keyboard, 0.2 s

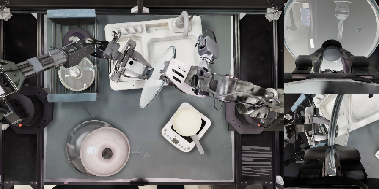R 67 627 60, -48 85 22, 77 53 -37, 2. L 20 713 87, 91 -7 -42, 42 8 90, 31. Camera 959, 1 100 2, 100 -1 0

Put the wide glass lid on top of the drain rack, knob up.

R> r2 j1 z40 L> f4 j1 x31
